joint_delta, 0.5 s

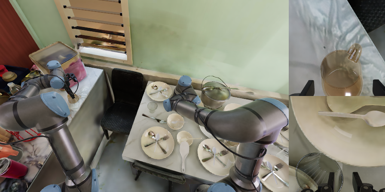R joints -68 -114 -104 -40 87 114, 640 -289 37, 19 -1 -98, -98 4 -19, 31. L joints -66 -125 -78 -66 92 71, 699 552 59, 0 0 -100, -74 -68 0, 88. Camera -42 -29 953, 63 -1 -78, -1 -100 1

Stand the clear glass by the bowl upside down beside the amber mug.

R500477497528496510470 L501520522461499501500
